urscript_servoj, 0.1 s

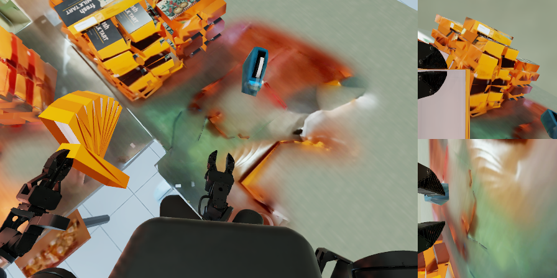R joints 13 -19 54 -107 145 -1 66, 294 -49 127, 76 -13 -63, 24 97 9, 37. L joints 72 46 30 -110 -24 -26 20, 282 412 296, 93 -26 -26, -34 -34 -88, 2. Camera 150 1 973, 24 -1 -97, -2 -100 0
servoj([0.2287, -0.3398, 0.9463, -1.8662, 2.5249, -0.0153, 1.1533]) # right
rq_move(165) # right
servoj([1.2611, 0.8104, 0.5306, -1.9205, -0.4135, -0.4610, 0.3520]) # left
rq_move(250) # left

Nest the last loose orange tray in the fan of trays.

rq_move(164) # right
servoj([1.2862, 0.8102, 0.6374, -1.8900, -0.5271, -0.4739, 0.3889]) # left
rq_move(255) # left
